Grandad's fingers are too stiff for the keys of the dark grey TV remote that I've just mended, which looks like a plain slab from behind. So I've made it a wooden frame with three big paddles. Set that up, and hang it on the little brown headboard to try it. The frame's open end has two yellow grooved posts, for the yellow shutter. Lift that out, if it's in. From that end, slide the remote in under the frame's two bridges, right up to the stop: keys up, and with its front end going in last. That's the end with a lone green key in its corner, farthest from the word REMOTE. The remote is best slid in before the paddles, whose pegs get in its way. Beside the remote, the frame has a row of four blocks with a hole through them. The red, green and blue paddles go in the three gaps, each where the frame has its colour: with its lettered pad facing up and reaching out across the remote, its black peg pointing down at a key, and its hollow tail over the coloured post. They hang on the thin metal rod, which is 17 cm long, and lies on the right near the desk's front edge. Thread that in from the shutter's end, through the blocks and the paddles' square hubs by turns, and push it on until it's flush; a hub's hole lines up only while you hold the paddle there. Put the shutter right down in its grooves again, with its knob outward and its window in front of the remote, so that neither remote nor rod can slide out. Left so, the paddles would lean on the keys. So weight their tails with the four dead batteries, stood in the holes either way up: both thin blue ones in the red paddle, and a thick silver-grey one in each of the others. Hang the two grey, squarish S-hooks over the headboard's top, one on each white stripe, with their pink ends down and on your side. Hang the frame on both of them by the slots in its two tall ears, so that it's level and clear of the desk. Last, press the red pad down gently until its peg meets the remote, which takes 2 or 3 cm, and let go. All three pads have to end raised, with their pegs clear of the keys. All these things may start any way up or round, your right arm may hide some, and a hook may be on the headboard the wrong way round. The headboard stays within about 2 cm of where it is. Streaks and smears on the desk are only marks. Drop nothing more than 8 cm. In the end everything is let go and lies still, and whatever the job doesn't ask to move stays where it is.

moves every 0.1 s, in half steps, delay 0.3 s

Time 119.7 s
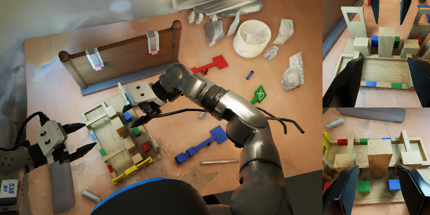C570 R482647294427554457451504587043e549613282 L462642285574546549556498417052e436616217

R547450457502522509500 L519512505
R553452461502526507500 L508504500
R555464491504526507500 L508502500
R557478518504526509500 L508502500
R556484539507526510500 L509500498
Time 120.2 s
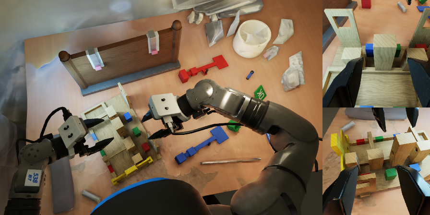C570 R495641285422554469466505594043e568609275 L470648289577544547553498415052e439621222

R536484535508518509500 L509500498
R526486539507514506500 L509500498
R524492540505512505500 L507500498
R530500540503514503500 L507500498
R526498534504512501500 L507500498
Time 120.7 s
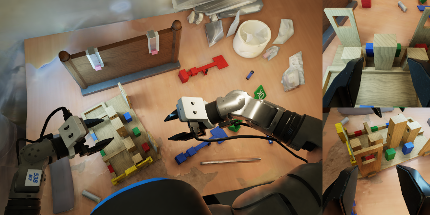C570 R507639287416552484483503599043e579602266 L470648289576544547553499415052e439621222

R520496531504510501500 L507500498
R518496526504508501500 L507500498
R516494523504506501500 L506500500
R515494519504506501500 L506502500
R513494518504506501500
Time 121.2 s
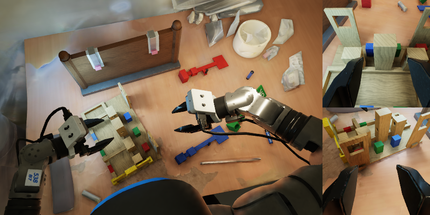C570 R512641292415552490490503599043e580602265 L470648289577544547553499415052e439621222

R512494518504504501500
R511494520504504501500
R512494518
R508492515
R507492512
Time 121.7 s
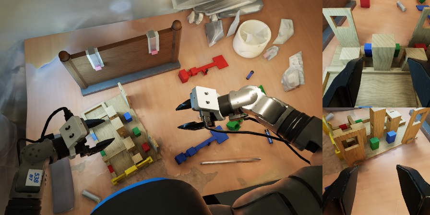C570 R514642294415552492493503600043e580602264 L471648289577544546552498415052e439621222

R505492512
R505492512
R504492509
R504490509
R504490509
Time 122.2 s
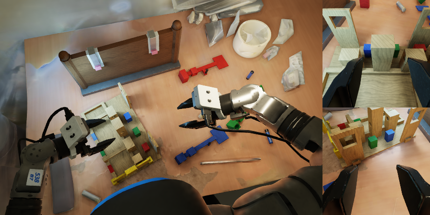C570 R515642295415552492493503600043e580602264 L471648289577544546552498415052e440622223

R504490509
R504490509
R504492509
R504492509
R504492509
R504492509
R504492509 L508502509
R504492509 L517506515
R505496505 L518510516
R503498503 L507512510
L506510508
L506510508
L509510507
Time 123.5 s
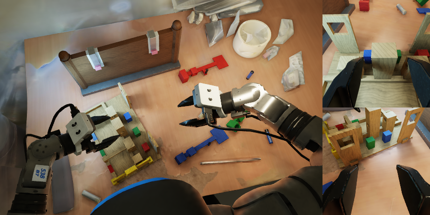C570 R515641296414551494493502600043e580602264 L475649291578543546551499414052e441622225

L507510506
L509510507
L509510507
L505506504
L499504502
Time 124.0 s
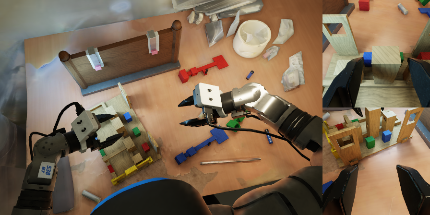C570 R515641296415552494493501600043e580602264 L477650293577543546552499414052e442623226

L498502499498500501460
L498502499498500499460
L498502499498500499463
L498504499498500499471
L498504499498500499471
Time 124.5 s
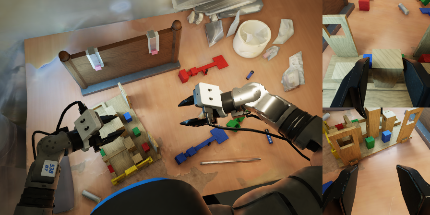C570 R515641296414551494494501600043e580602264 L477651294577544546552499414030e442624227

L498504499498498501471
hold
hold
L499504498
L497504497
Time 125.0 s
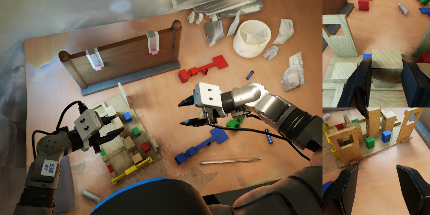C570 R515641296414551494494501600043e580602264 L478651294577544546552498414030e442624227

L496504499
L496504499
L497504497
L496502499
L496504499
L497504497
L496504499
L496504499
L497504497
L498488499500496500490
L500472500500494500490
L498468501502478499490
L496466505505464495490
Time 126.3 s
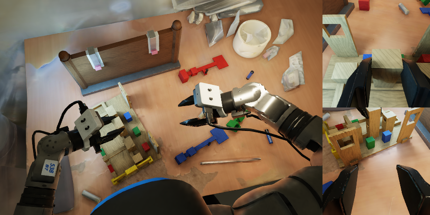C570 R515641296414551494494501600043e580602264 L478651294577544546552499415030e442624226

L496470507508458494490
L495472511507456496490
L492476514507456498490
L490478514505456497490
L490480514505456497490
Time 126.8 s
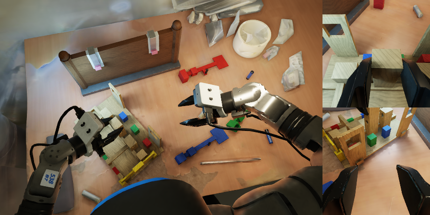C570 R515641296414551494494501600043e580602264 L476648294562546563572498431030e441625221

L490482514505456497490
L485484515507456498490
L483486516505456497490
L478488519505456497490
L477488521504456499490
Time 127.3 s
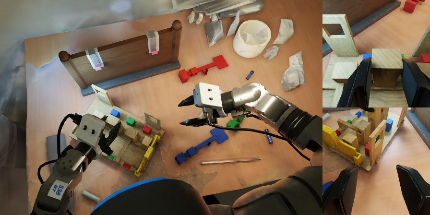C570 R515641296414551494494501600043e580602264 L474648296539547580590499456030e444629218

L476492520504454499490
L476494518504456499490
L484494512504472499490
L487502509504480501490
L490508507502484501490
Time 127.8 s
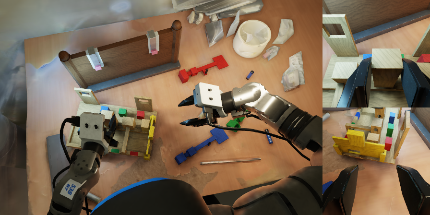C570 R515641296414551494494501600043e580602264 L468647300507546589600500493030e452635220

L493508509504486499490
L498504508504490499490
L501504504504494499490
L505506504
L507506504
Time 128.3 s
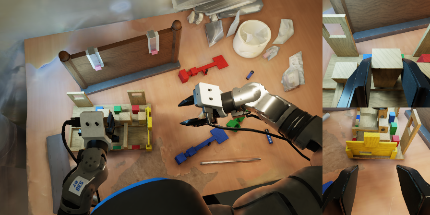C570 R515641296414551494494501600043e580602264 L465650301495547588600500506030e456637221

L505502504
L506502502
L506502500
L506502500
L506502500
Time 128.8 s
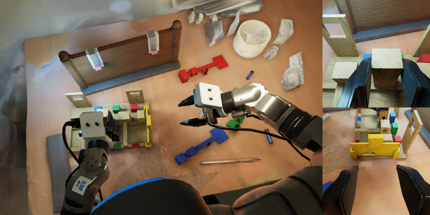C570 R515641296414551494494501600043e580602264 L465651302493545589600500507030e457638221

L506502500
L506502500
L506502500
L506502500
L507502498
L505502497
L504502499
L504502499
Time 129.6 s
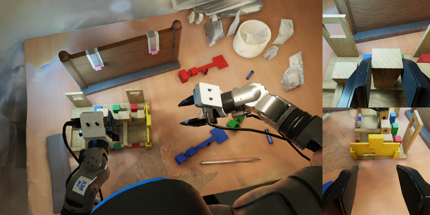C570 R515641296414551494494501600043e580602264 L465651302493544589600500507030e457638221

L504502499500502500515
L504502499500502500515
L504502499500502500512
hold
L501504498
L501504498
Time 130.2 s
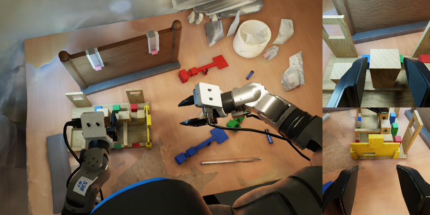C570 R515641296414551494494501600043e580603264 L466651302494544590600500507043e457638220

L501504498
R473516499499502510500 L500492485
R449532496496502520500 L501482473
R455532498498500516500 L503480476
R457536496499498512500 L494480463496498499500
R447540495499498516500 L486480446492496498500
R455534496500500515500 L488484453492498498500
R482520499 L478500454488496497530
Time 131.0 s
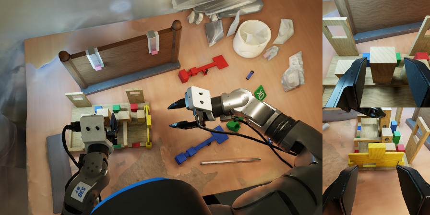C570 R507645296409541493494503600043e576611265 L466648298493544590600501507044e456638217

R496506499 L462520450485492496530
R495502496 L450528440481490495516
R495500496 L450526442481490495500
R495500496 L450526442481492495500
R495500496 L450528440481492495500
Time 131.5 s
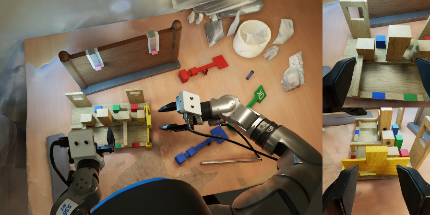C570 R502649296407536494495503600043e573617265 L459649286489553584599500513073e455637210

R495500496 L449528440481490495500
R495500495 L450526440481490495500
R495500495 L453526445483490495500
R493500494 L465520461487492496500
R495500495 L472516467488494497500e486478475
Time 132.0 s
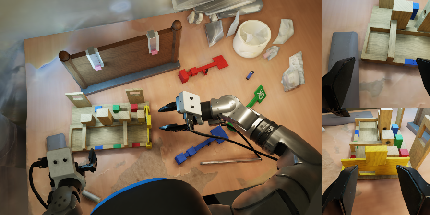C570 R502649296407536494495503600043e573617265 L447655273484564575598499521073e452633200

R495500495 L473514470489494495500e486476477
R493500494 L474516468489494495500
R495500495 L478512475493494496500
R495500495 L481510478494496498500
R493500494 L483506481494496498500
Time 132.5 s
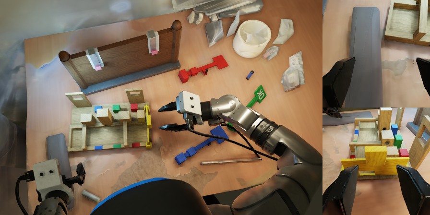C570 R502649296407536494495503600043e573617265 L441659266482571568597500526073e450629194

R495500495 L484506483494496498500
R495500495 L483506485494496500500
R493500494 L488508484494498498500
R495500495 L488506484494498498500
R495500495 L488506484494498498500
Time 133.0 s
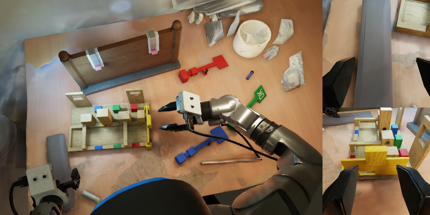C570 R502649296407536494495503600043e573617265 L438661263481573566596499528073e449627192

R493500494 L487504486
R495500495 L493504488
R495500495 L492502491
R495500495 L493500494
R493500494 L493502494
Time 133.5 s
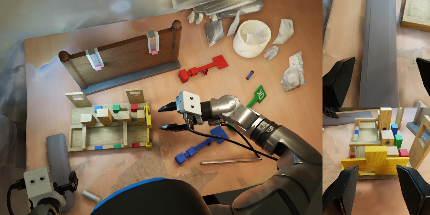C570 R502649296407536494495503600043e573617265 L437662261482575564596499528073e449626191

R495500495 L493500494
R495500495 L493500494
R495498496 L495500495
R495498496 L493500494
R495498496 L493500494
R495498496 L493500494
R495498496 L493500494
R497500497 L493500494
L498502493
L498502493
L497502495
L497502495
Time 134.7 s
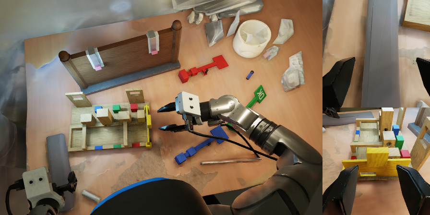C570 R502649295407535493494503600043e572617265 L436662261482575564596499529073e449626191

L497502495
L497502495
L497500495
L497500495
hold
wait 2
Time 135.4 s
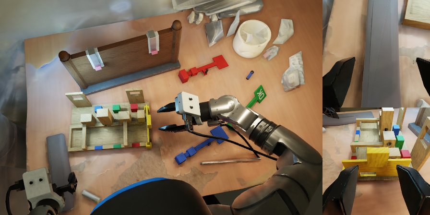C570 R501649295407536493494503600043e572617265 L436662261482575564596499529073e449626191

hold
hold
hold
hold
R488502499501498504500
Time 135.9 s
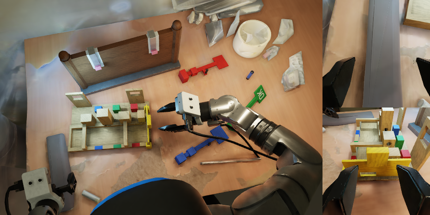C570 R501649295407536493494503600043e572618265 L436662260482575563596499529073e449626191

R480506498500498508500
R477508500500498508500
R490506499
R492506500501498502500
R490504497
R488504499
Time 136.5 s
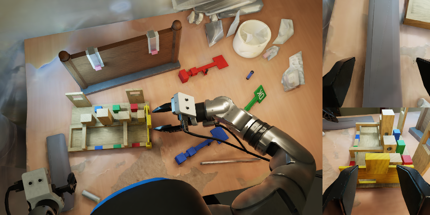C570 R498650295405531493493502600043e570620265 L436662260482575563596499529073e449626191

R490504497
R490506499
R490506499
R492504500
R496504499
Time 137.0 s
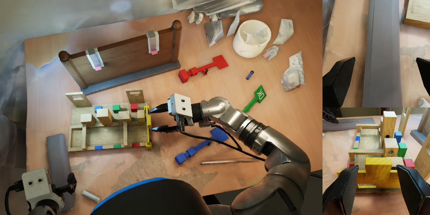C570 R496651295405530492492501600043e568621266 L436662260482575563596499529073e449626191

hold
R498502499498502499460
R500502500498502499460
R499502498498500499471
R499500498500500500472
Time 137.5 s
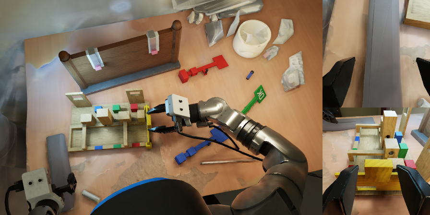C570 R495651295405530492492501600036e567622266 L436662260482575563596499529073e449626191

R499500498500500500472
hold
hold
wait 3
R501490498
R501480498
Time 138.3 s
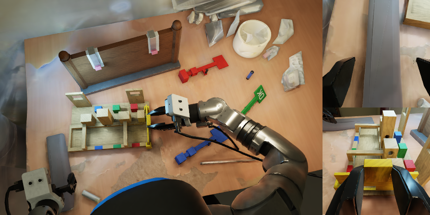C570 R494651295405530493493501600028e567621266 L436662260482575563596499529073e449626191

R500466500
R501454502
R503448503
R506444502
R532450499499500498490
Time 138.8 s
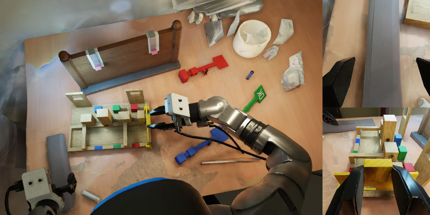C570 R494648295405531492492501600028e569619266 L436662260482575563596499529073e449626191

R557456497502498494490
R544470500
R543470489507496491490
R552470479512492480490
R550472479512492480490
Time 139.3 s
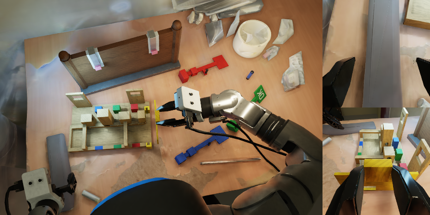C570 R501640294407535492492502600028e576611266 L436662260482575563596499529073e449626191

R546466478512490480490
R554468478512492479490
R547470482512492480490
R542462485515490483490
R548458485520490481490
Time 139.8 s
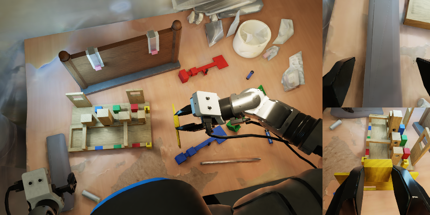C570 R516636288417555489486498599028e583597261 L436662260482575563596499529073e449626191

R538458492521488483490
R541454503530488482490
R561472490521488469490
R559482490516492473490
R562486493517492469490
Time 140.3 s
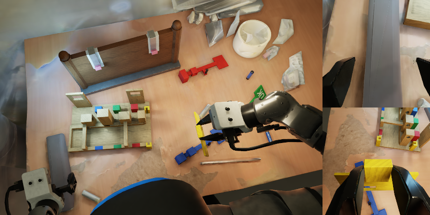C570 R526630282426566488479493597028e586586251 L436662260482575563596499529073e449626191

R574490490516492467490
R560494492512494472490
R563502497513494470490
R574510496514492466490
R563508497512496472490
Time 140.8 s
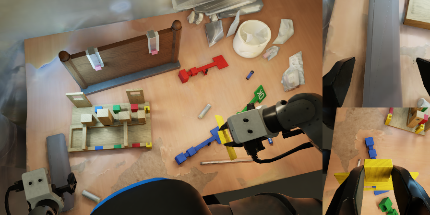C570 R539628278441580491470489595028e589588242 L436662260482575563596499529073e449626191

R564514502512494472490e498478477
R572522504513492470490e498472479
R564520508512494474490
R562524516515494475490
R570534516514496473490
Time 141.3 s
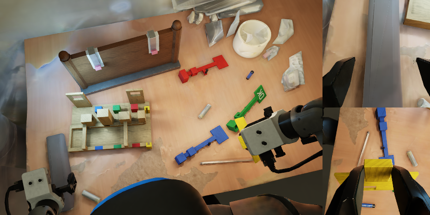C570 R553631276462592494461490591028e589587236 L436662260482575563596499529073e449626191

R571540512510496472490e497486495
R571544512508496471490e497486503
R573548514508496471490
R574548519510496472490
R577550516511496470490
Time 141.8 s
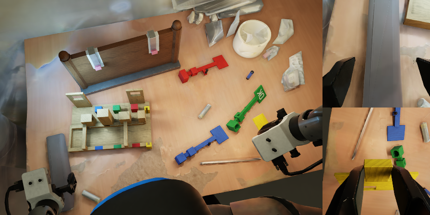C570 R565638279479598502453488587028e589585235 L436662260482575563596499529073e449626191

R579552514509496469490
R576550511509496469490
R578552512509496469490
R578552512509496469490
R576548509506496471490
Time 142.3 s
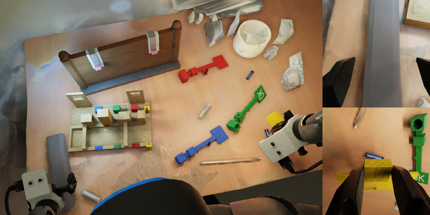C570 R579648284499599511445490583028e589585237 L436662260482575563596499529073e449626191

R560532502502500478490
R552526498504500480490
R548524501503500482490
R548524501503500482490
R544520498502502484490
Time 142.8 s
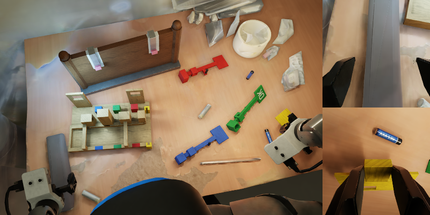C570 R588657286512598517440494580028e589587240 L436662260482575563596499529073e449626191

R540516497502502486490
R536512498501502488490
R532510497499502489490
R528508496499502489490
R528508497499502489490
